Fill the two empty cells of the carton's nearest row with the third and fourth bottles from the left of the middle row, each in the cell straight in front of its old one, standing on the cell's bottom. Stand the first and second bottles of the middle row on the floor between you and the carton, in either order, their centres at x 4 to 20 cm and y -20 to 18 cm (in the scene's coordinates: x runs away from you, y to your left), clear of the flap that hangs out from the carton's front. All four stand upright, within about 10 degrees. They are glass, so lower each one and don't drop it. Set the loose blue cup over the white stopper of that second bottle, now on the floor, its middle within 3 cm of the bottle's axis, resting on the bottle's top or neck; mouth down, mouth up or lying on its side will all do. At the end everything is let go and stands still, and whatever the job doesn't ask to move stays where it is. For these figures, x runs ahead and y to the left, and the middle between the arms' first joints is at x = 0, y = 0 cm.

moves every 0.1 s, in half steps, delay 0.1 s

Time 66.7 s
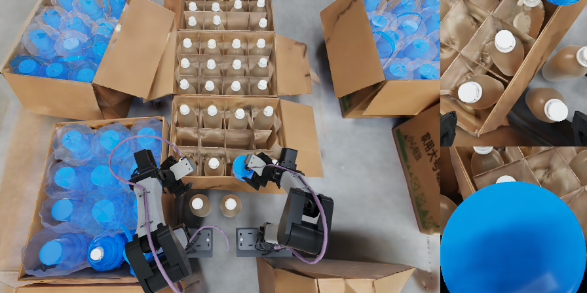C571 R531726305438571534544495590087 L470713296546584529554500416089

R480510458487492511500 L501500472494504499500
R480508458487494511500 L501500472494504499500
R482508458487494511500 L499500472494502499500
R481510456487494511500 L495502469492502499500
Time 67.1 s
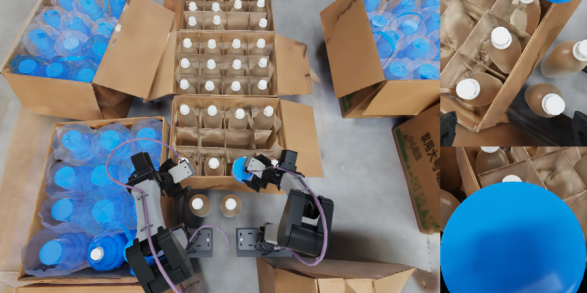C571 R531726303437571533540493591087 L469712293546584529552501414089

R482510458485494510500 L497502472492502499500
R482510462485496510500 L501502476492502497500
R484508466485496510500 L504502480494502497500
R483508468485498510500 L506502485494500497500
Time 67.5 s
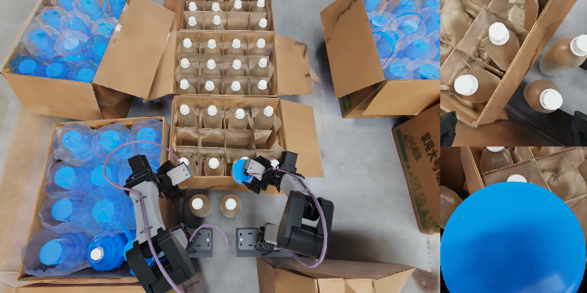C571 R530726302437571532538492592087 L468712291545585528551501414089

R483508468483498510500 L505502487494500497500
R485508468483500510500 L505502487494500497500
R487508470485500510500 L505502487494500497500
R490508479487500509500 L505502488494498497500
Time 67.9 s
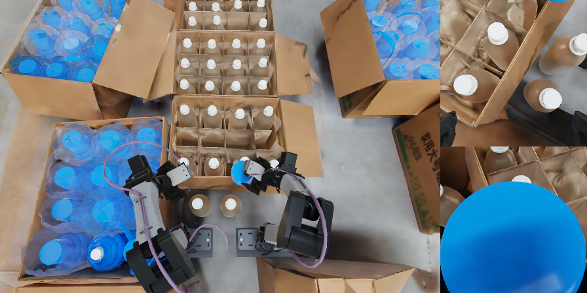C571 R529726300435570530537495593087 L468712291546585527550501414089

R493506487491500505500 L503502492
R497504494 L500500496
L500500498
hold
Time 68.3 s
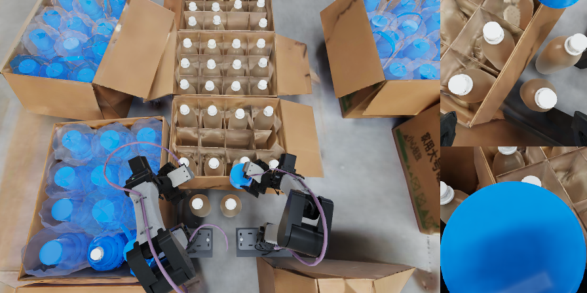C571 R528727297433570527537500593087 L469712289546585526550499414089

hold
hold
hold
hold
R497502492
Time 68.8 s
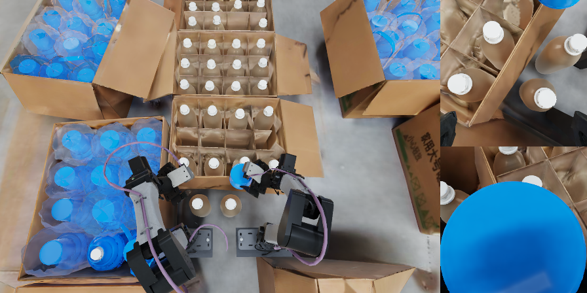C571 R528727297433570526537501593087 L469712289546585526551498414089

R492504481500498500500
R483510454502494500500
R477510437504492500500
R478506445508492499500
